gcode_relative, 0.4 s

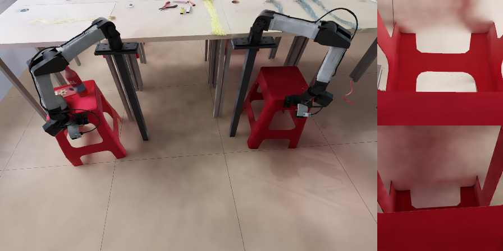R -111 -632 -349, 37 5 -93, 4 100 7, 98. L -159 648 -358, 55 15 -82, -28 96 -1, 98. Camera -954 8 550, 63 -1 -78, -4 -100 -2

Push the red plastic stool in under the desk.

T1 G91 G1 X39.9 Y-7.1 Z-0.7 A-0.5 B-2.8 C0.8 S98.2
T2 G91 G1 X42.2 Y21.9 Z-0.2 A0.8 B-2.2 C-1.8 S98.2
